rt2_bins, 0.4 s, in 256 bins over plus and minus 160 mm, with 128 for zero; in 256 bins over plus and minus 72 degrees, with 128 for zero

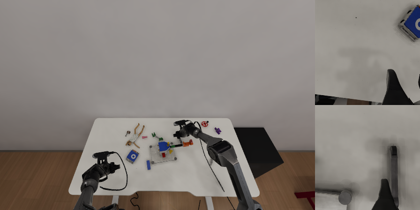R 498 -81 64, 32 10 -94, 27 -96 -1, 43. L 221 361 185, 41 0 -91, 15 -99 7, 30. Camera -49 76 1019, 67 2 -75, 1 -100 -2

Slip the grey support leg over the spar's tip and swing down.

0 133 130 115 128 128 128 143 128 128 128 128 128 128 178
